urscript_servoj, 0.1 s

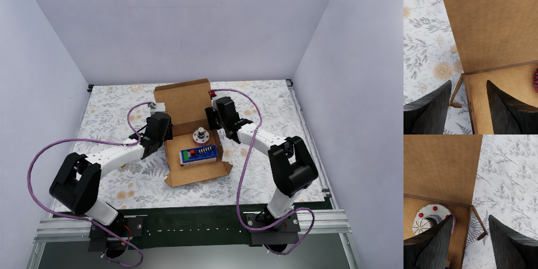R joints 27 99 63 2 4 4, 428 -97 114, 77 30 -56, 37 -93 0, 47. L joints -33 92 54 -2 -27 -21, 384 136 101, 82 2 -57, 2 -100 0, 46. Camera -144 -28 913, 53 -1 -85, -3 -100 -1
servoj([0.4707, 1.7301, 1.0970, 0.0287, 0.0715, 0.0625]) # right
rq_move(123) # right
servoj([-0.5775, 1.5998, 0.9406, -0.0388, -0.4796, -0.3688]) # left
rq_move(126) # left

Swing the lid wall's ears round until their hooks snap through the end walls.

servoj([0.4827, 1.7566, 1.0847, 0.0490, 0.0843, 0.0731]) # right
rq_move(121) # right
servoj([-0.5838, 1.5980, 0.9509, -0.0704, -0.4876, -0.3744]) # left
